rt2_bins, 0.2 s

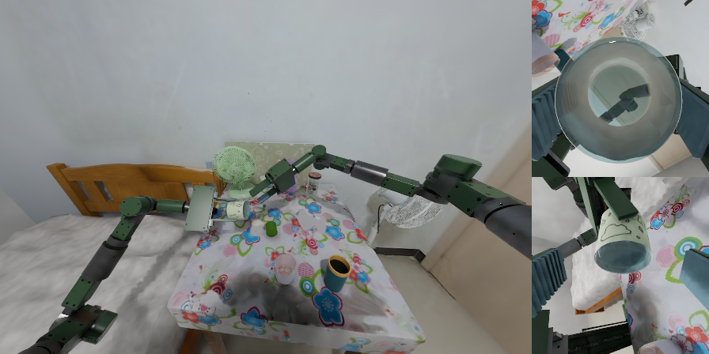R 579 28 232, -31 81 -50, 59 -25 -77, 86. L 556 113 185, 9 -98 -17, 79 -3 62, 63. Base. Camera 132 2 548, 88 -1 -47, -1 -100 0

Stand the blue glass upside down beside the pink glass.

0 128 128 128 128 128 128 0 129 128 127 128 128 129 118 128 128 128
